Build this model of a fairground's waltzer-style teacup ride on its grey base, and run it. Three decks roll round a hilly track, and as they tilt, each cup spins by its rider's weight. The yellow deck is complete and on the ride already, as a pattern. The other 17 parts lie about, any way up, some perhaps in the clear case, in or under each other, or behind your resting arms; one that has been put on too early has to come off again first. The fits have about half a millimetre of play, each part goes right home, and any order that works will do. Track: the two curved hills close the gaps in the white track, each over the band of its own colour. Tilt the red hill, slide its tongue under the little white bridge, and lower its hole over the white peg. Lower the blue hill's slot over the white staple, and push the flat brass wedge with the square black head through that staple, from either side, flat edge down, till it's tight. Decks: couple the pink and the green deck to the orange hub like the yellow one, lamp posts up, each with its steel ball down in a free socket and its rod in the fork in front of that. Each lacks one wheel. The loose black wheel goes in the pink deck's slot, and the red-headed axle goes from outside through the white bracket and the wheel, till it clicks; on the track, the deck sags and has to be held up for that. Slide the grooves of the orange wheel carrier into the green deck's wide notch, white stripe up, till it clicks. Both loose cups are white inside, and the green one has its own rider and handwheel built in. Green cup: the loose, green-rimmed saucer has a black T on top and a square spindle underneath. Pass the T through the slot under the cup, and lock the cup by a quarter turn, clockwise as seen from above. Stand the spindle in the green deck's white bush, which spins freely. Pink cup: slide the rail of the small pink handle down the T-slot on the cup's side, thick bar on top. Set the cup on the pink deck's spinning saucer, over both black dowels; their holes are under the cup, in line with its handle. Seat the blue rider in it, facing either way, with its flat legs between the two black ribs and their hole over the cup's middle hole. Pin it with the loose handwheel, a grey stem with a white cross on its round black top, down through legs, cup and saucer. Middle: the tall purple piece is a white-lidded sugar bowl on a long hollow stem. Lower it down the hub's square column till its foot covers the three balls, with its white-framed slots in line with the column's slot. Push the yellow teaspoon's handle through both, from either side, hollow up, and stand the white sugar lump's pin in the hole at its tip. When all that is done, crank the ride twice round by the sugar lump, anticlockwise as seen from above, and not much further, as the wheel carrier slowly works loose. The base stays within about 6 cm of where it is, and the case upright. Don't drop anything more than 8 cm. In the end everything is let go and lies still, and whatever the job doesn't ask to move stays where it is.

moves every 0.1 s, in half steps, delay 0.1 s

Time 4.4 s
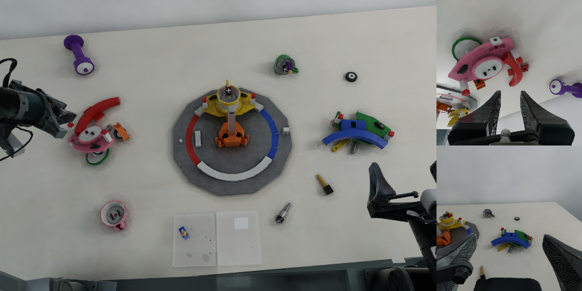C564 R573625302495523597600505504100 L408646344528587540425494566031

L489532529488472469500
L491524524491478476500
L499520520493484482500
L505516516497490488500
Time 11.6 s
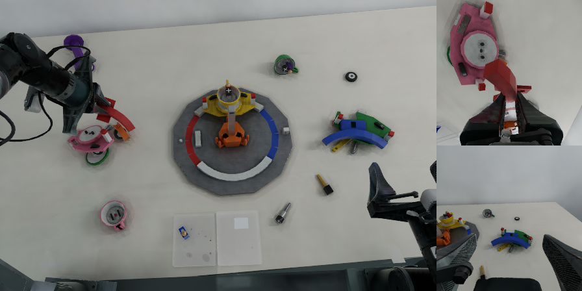C564 R573625302495523597600505504100 L430644345524595519517477596016

L506472490511546525490
L506472490509546522490
L504474490509544522490
L504472490509544522490
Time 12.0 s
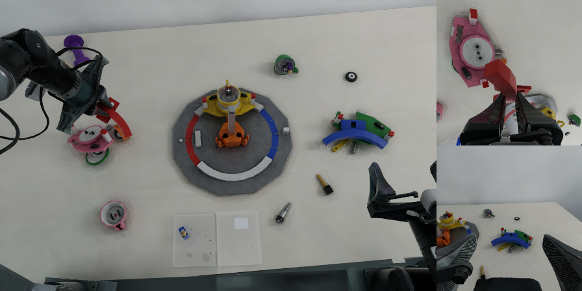C564 R573625302495523597600505504100 L433642342518597517543476587016

L504470492509546524490
L502472490509546524490
L502472490509546524490
L500470492509544524490
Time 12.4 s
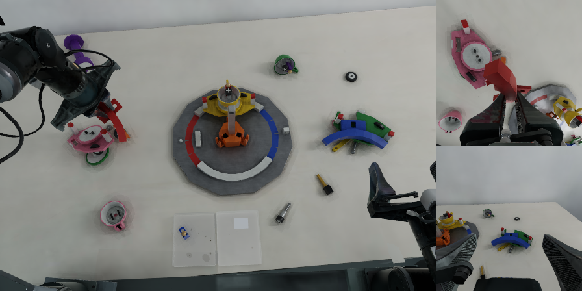C564 R573625302495523597600505504100 L435639340511598517565480573016

L500470492509544524490
L500470492507544524490
L500470492507544526490
L498470492507544526490
